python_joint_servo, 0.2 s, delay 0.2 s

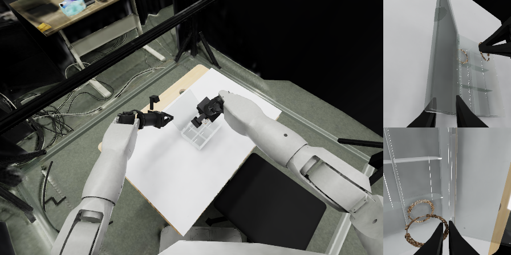R joints -37 -18 58 64 52 12 50, 660 25 90, 28 35 -89, 57 69 45, 6. L joints 9 17 -7 -71 16 37 47, 625 176 104, 44 -73 -53, -51 -69 52, 21. Torso joints -170. Base. Camera 154 60 865, 48 1 -87, 3 -100 0
right.servo_j([-0.654, -0.308, 1.018, 1.125, 0.900, 0.205, 0.874])
right.gripper.move(0.006)
left.servo_j([0.164, 0.303, -0.130, -1.246, 0.275, 0.647, 0.828])
left.gripper.move(0.021)
torso.move(-0.170)
base.move(0.000, 0.000, 0.000)

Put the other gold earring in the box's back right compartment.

right.servo_j([-0.664, -0.303, 1.018, 1.068, 0.903, 0.239, 0.828])
right.gripper.move(0.000)
